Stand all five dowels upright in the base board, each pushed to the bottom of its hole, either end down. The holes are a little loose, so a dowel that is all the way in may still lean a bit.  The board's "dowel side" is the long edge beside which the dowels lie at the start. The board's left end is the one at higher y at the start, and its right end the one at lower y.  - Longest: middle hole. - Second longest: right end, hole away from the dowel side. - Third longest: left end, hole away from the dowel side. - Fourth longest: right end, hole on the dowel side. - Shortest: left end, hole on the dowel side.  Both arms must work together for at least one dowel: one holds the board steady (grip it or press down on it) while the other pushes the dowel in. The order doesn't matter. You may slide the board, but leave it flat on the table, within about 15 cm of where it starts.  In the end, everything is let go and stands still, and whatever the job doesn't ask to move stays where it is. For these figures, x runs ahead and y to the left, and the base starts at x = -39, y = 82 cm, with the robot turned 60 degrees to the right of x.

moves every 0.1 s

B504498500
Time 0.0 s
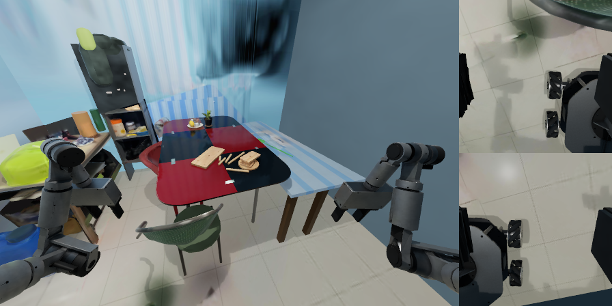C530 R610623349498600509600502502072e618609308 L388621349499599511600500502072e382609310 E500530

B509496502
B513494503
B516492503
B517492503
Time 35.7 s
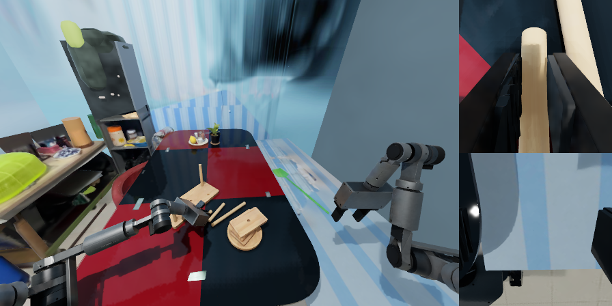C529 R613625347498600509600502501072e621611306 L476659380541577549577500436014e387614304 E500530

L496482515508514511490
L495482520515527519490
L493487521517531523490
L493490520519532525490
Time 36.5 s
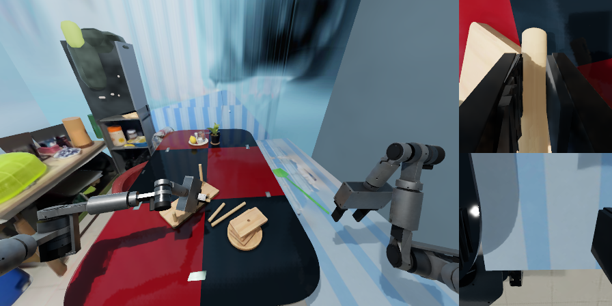C529 R613625347498600509600502501072e621611306 L472649395534579552475561425013e382591325 E500530

L494493519516534527488
L494493519515534527487
L495493518514534527487e505477512
L495494516514534527490e506479511
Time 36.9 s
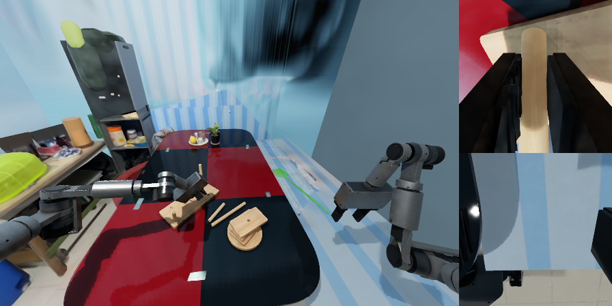C529 R613625347498600509600502501072e621611306 L470647402529580553419550469014e384579331 E500530

L497495514513534526490
L496495514513534527490
L497496514512533527490
L498497513511532526490
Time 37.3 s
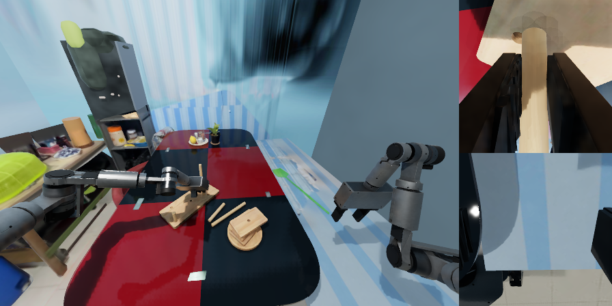C529 R613625347498600509600502501072e620611306 L468646408524581554404512525014e387570336 E500530

L500500512507521516490
L501503512503510508490
L501506510501504504490
L503507507
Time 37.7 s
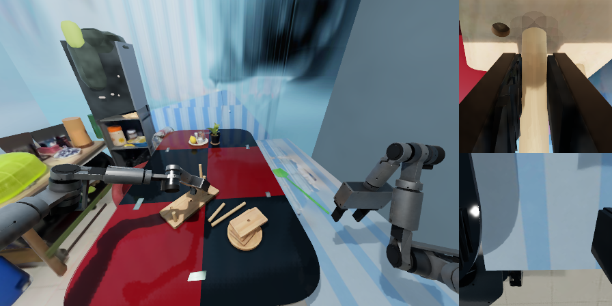C529 R613625347498600509600502501072e620611306 L468648413523581554408500539014e391567337 E500530

L502504503
L501501500
Le499505499
hold
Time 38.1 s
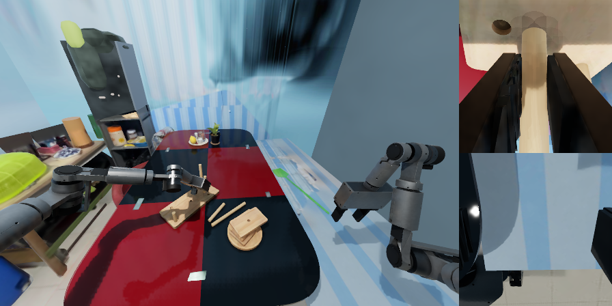C529 R613625347498600509600502501072e620611306 L469648413523581554408500539014e392568337 E500530

hold
hold
hold
hold
L505501498
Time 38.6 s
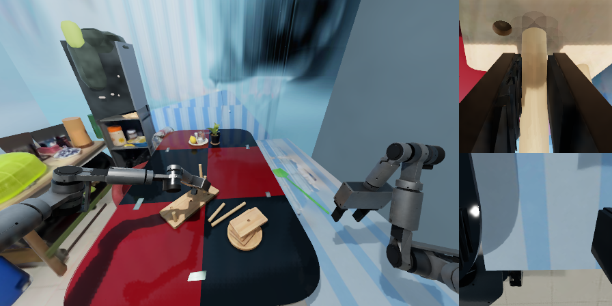C529 R613625347498600509600502501072e620611306 L469648413523581554408500539014e393569337 E500530

L511502496
L514503495
L514504496
L508504500
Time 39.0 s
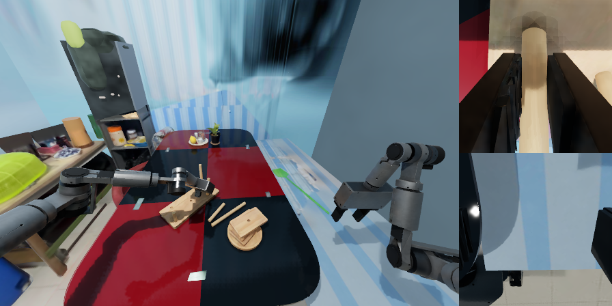C529 R613625347498600509600502501072e620611306 L474650411523581554408500539014e396570337 E500530

L503504503
L502504503
L502504503
L501505502
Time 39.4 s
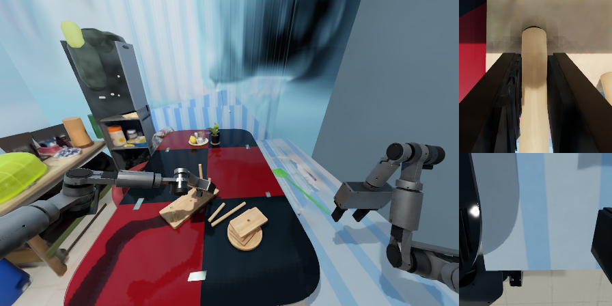C529 R613625347498600509600502501072e620611306 L475652413523581554408500539014e398571337 E500530

L500506501
L500504500
hold
hold
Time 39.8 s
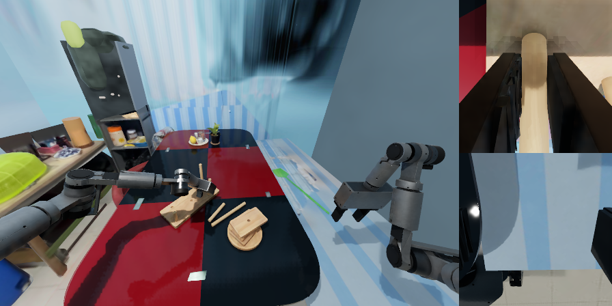C529 R613625347498600509600502501072e621611306 L475652413523581554408500539014e398572336 E500530

hold
L499501497507500497490
L498502495514500494490
L496505494514500495490
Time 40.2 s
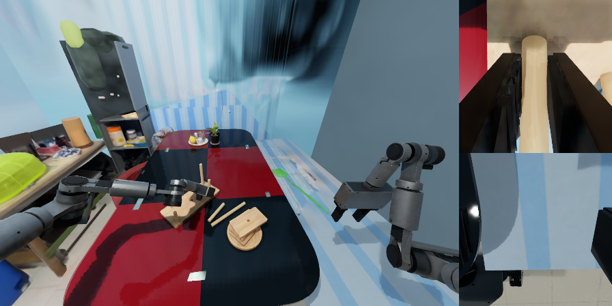C529 R613625347498600509600502501072e620611306 L475653412527571565408500539014e393577334 E500530

L496505494512500496490
L498503496506501497490
L498503498
hold
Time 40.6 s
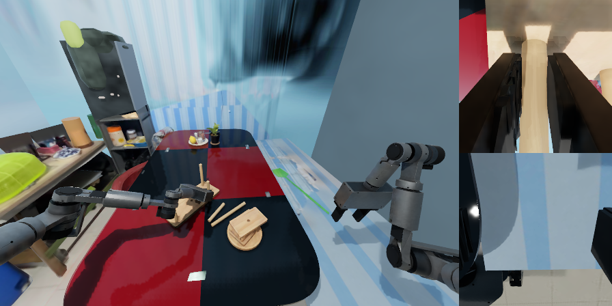C529 R613625347498600509600502501072e620611306 L475653411531564570408500540014e389582331 E500530

hold
hold
L500500500500500501528
L500500500500500501528
L500499500500500500512
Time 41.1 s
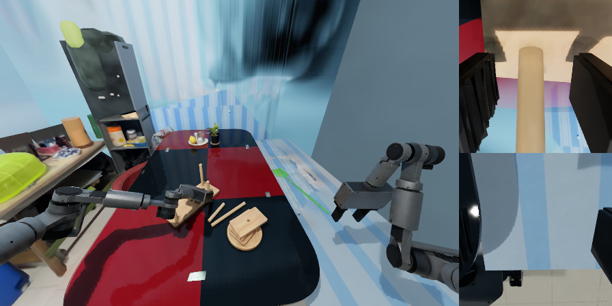C529 R613625347498600509600502501072e620611306 L474654411530565570408500539041e389582331 E500530

hold
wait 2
L498496492
L495493483
L501487473495492490500
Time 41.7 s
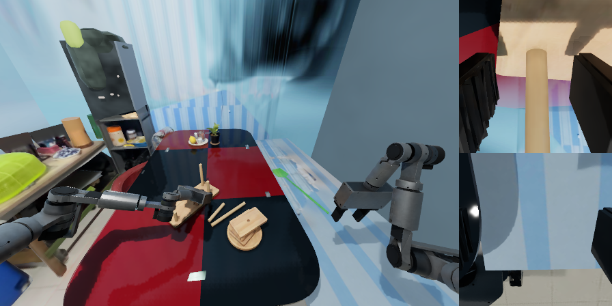C529 R613625347498600509600502501072e620611306 L473651406530565570407503537041e386583330 E500530

L508482464489485480500
L514486473484479472500
L518490483481474466500
L519494486479472467500
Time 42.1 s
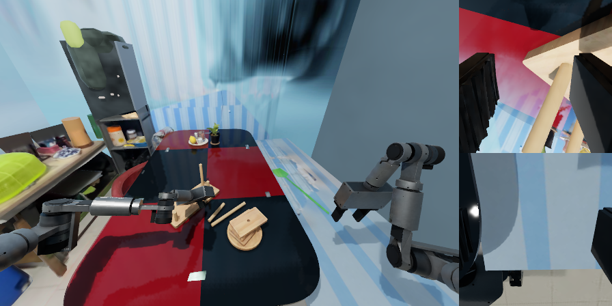C529 R613625347498600509600502501072e621611306 L479646395535568565413549497041e385590326 E500530

L521496488478472468500
L525497489477472468500
L524499490476471470500
L526499492476471471490
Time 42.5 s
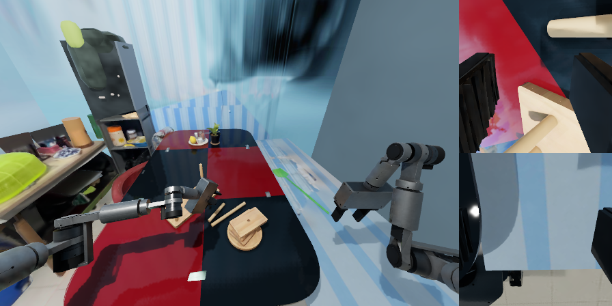C529 R613625347498600509600502501072e621611306 L490644391541571557457570443038e393599321 E500530

L528501492475471471490
L526504493474470473500
L526505494474469474500
L525505495473469475500
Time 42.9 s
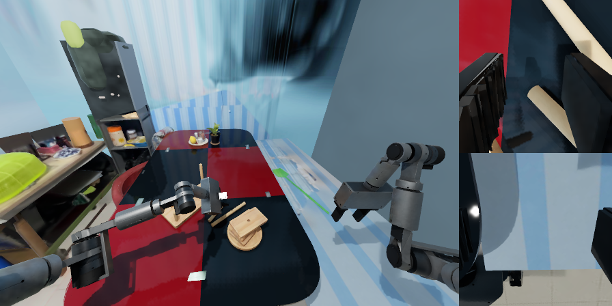C529 R613625347498600509600502501072e621611306 L500647388546575548519544412032e406606316 E500530

L524507495472469476500
L522509497475472480500
L522510497479476484500
L517510500488486491500e511493505
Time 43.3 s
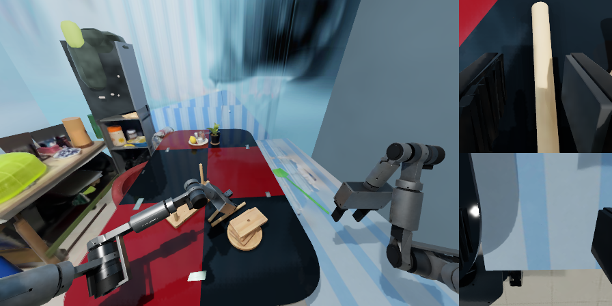C529 R613625347498600509600502501072e621611306 L509652387550577540560503420032e417608312 E500530

L513510502496496497500e503490509
L504506502
hold
hold
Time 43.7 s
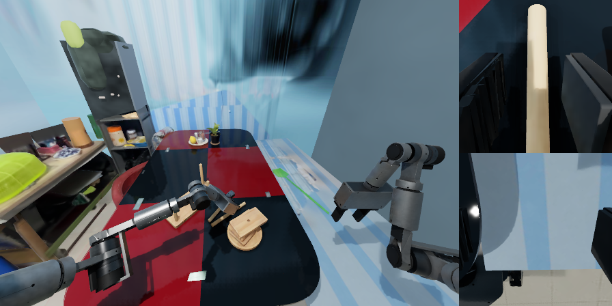C529 R613625347498600509600502501072e621611306 L511654388550577540562500422032e418606314 E500530

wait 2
L503500502
L507501504
L511505507
L514508509e511486510
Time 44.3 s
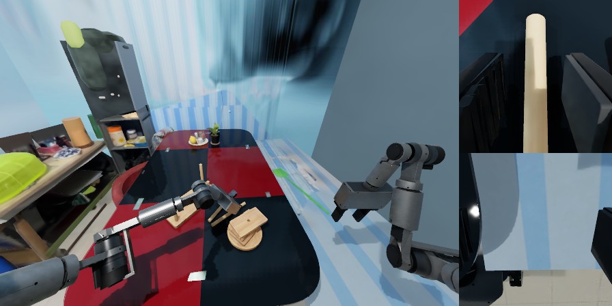C529 R613625347498600509600502501072e621611306 L515655390550577540563500422032e421604315 E500530

L510511506e506487509
L505512505
L502509503
L501505500
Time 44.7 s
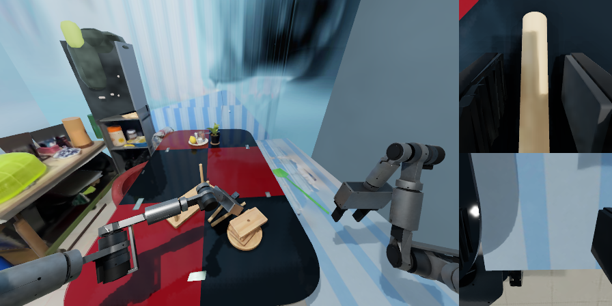C529 R613625347498600509600502501072e621611306 L517660392550577540563500422032e423601317 E500530

L500502500500500500467
L500501500500500500467e497496504
L500500500500500500487e497496504
L499500501500500500486
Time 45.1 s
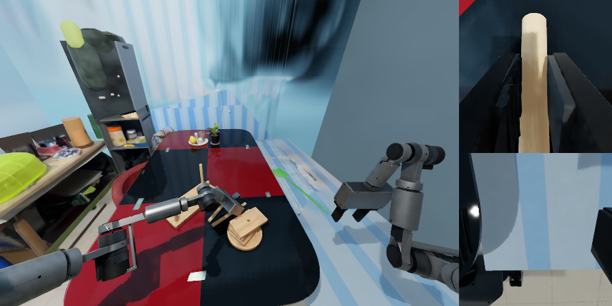C529 R613625347498600509600502501072e621611306 L518660391550577540562500422014e423600318 E500530

L500500500500500500487
hold
hold
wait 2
L496492499
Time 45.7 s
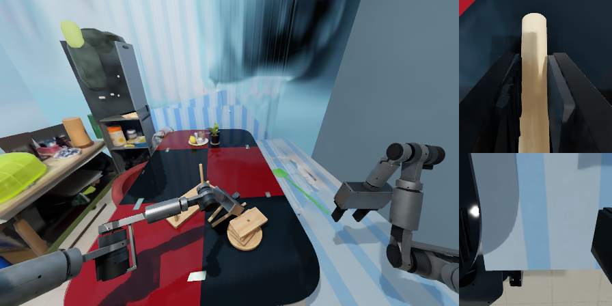C529 R613625347498600509600502501072e621611306 L517659391550577540562500422014e422600318 E500530

L492483498
L480478498493488494490
L470477497485477488490
L471483498481470485490e477508498
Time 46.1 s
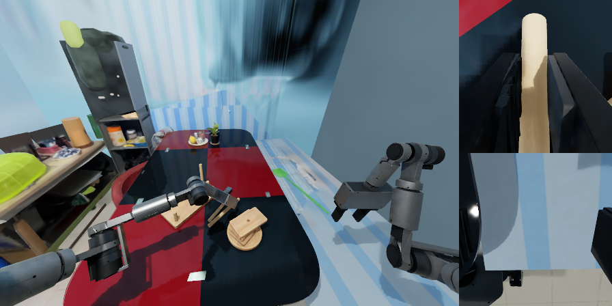C529 R613625347498600509600502501072e621611306 L508650390549577540578480441014e414603318 E500530

L474487498478465483490e483508496
L475489498478465483490
L474489499479465482490
L473491499479465482490
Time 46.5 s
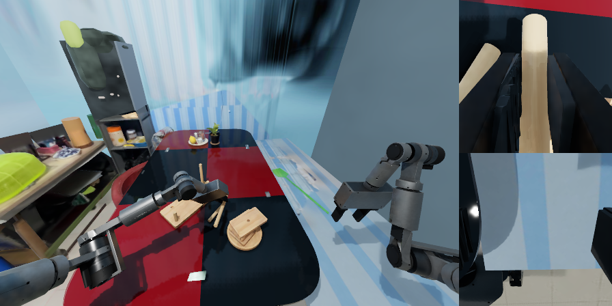C529 R613625347498600509600502501072e621611306 L496646389548578540585447501014e409607314 E500530

L473491499478464482490
L473492500479465482490e491508492
L471492502479465482490e489507493
L470494502479465483490
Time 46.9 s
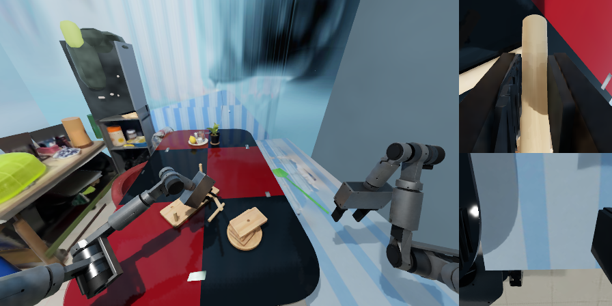C529 R613625347498600509600502501072e621611306 L484642390547579540550439561014e406611310 E500530

L472494502480464482490
L472496503480464482490
L472496503479465482490e495504495
L473496504479464482490e493503498
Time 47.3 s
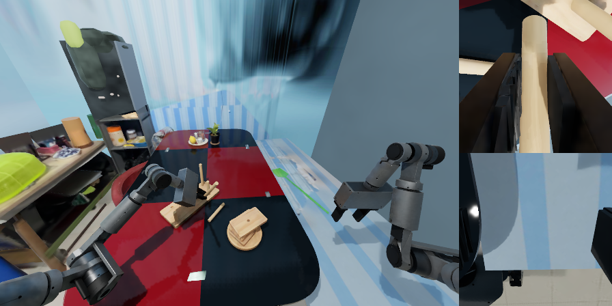C529 R613625347498600509600502501072e621611306 L472640391546579540490460591014e406615307 E500530

L472498505480464483490
L471498506481464482490
L470499507481464482490
L461503513487477488490
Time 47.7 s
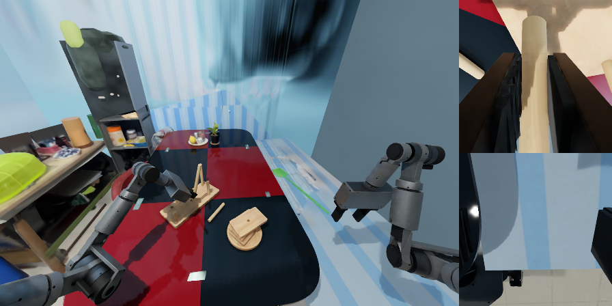C529 R613625347498600509600502501072e621611306 L458641394545580540438495578014e407616305 E500530

L453506519493488494490
L466509518497494498490e500497505
L484510514e508498503
L499508508
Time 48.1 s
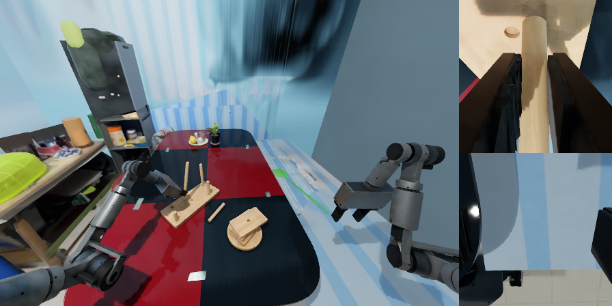C529 R613625347498600509600502501072e621611306 L446644401544580541432500573014e405616307 E500530

L503507506
L502504503
hold
hold
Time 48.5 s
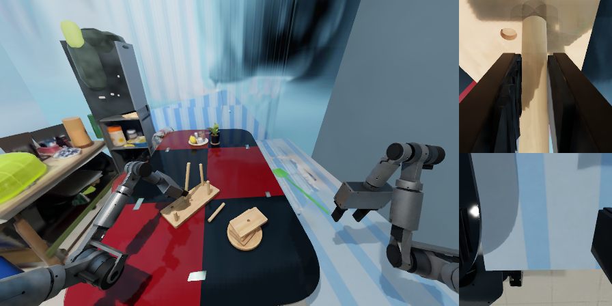C529 R613625347498600509600502501072e621611306 L447646402544580541432500573014e406615307 E500530

hold
L507501499
L513503498
L516504498
L517505498
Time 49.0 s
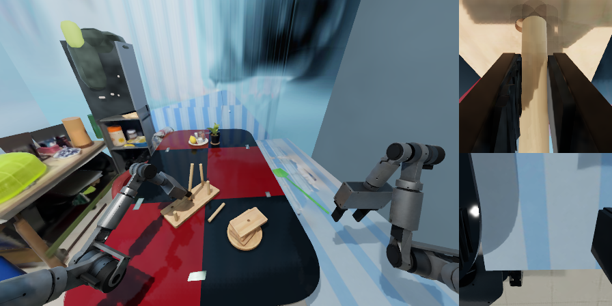C529 R613625347498600509600502501072e621611306 L452647401544580541432500573014e408616306 E500530

L511505500
L505505502e509500499
L503504502e508500499
L504503502
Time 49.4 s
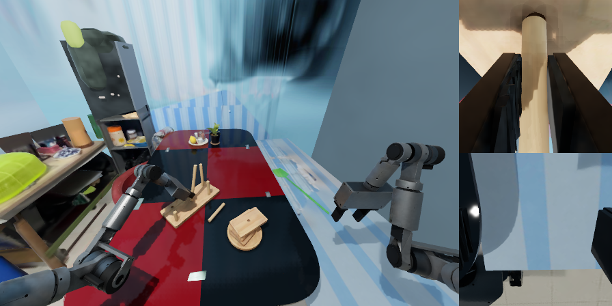C529 R613625347498600509600502501072e621611306 L455649402544580541432500573014e411616306 E500530

L502504502
L501506501
L500503500
hold
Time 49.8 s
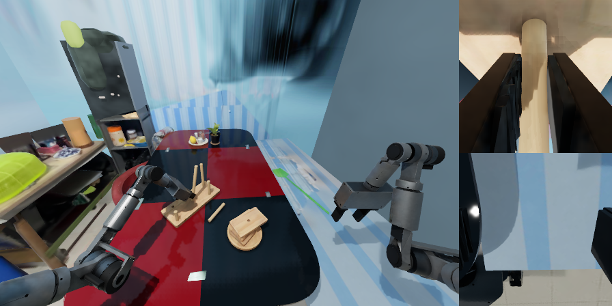C529 R613625347498600509600502501072e621611306 L455651402544580541432500573014e411616305 E500530

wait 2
L500502500501500498490
L499503499502500497490
L497503497505500494490
L496502496509500491490
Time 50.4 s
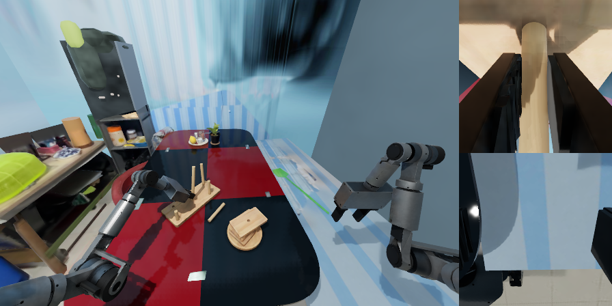C529 R613625347498600509600502501072e621611306 L455651402550574546432500573014e410619301 E500530

L495504494508500491490
L495504494507500492490
L497502497504500495490
L498501498e491502497
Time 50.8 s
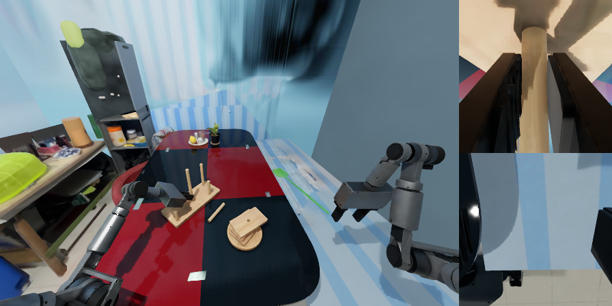C529 R613625347498600509600502501072e621611306 L454651401557564552432500573014e408623293 E500530

Le492500500
hold
hold
hold
L500500500500500500528
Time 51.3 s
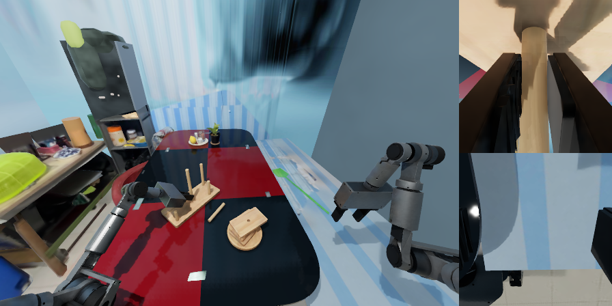C529 R613625347498600509600502501072e621611306 L454651400557564552432500574021e406623293 E500530

L500500500500500500528
L493496494500500500512
L487493487e483504491
L480480474e478506484
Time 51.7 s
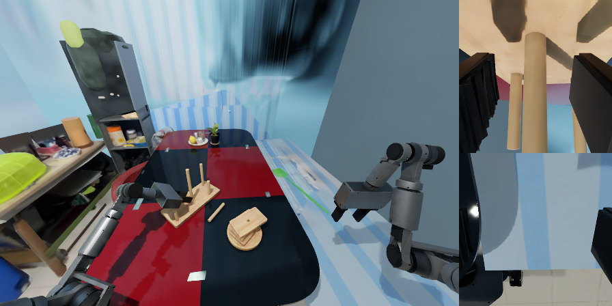C529 R613625347498600509600502501072e621611306 L450648396557564552432501574041e403624291 E500530

L473468463
L497459471505505506500
L522453481511510510500
L531465491519519518500
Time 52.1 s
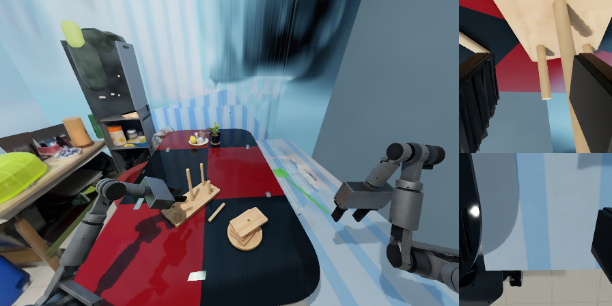C530 R613625347498600509600502501072e621611306 L451632384555565552443484581041e398624289 E500530

L533479498525527526500
L531487500525529528500
L530491501525529528500e481486524
L530495501525530528490e482484524
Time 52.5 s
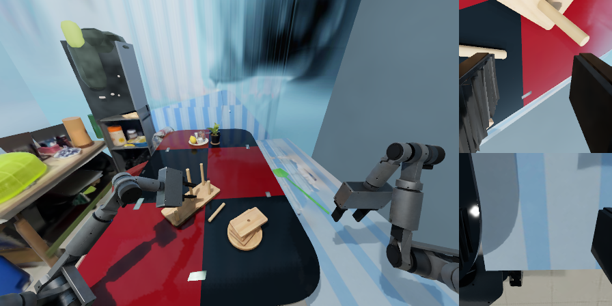C530 R613625347498600509600502501072e621611306 L465626384552566554498438578038e393620297 E500530

L528500500524530530490
L527503499524530530500
L526505499524530530500
L523510498522530530500
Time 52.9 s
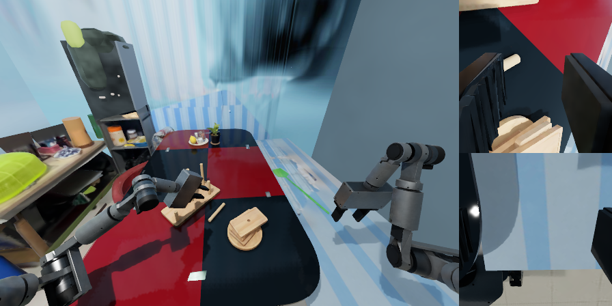C530 R613625347498600509600502501072e621611306 L476628384547568556559429538032e390613307 E500530

L521513497522531530500
L517516497522531530500
L516519496521532531500e501487514
L512523498520531531500e502487513
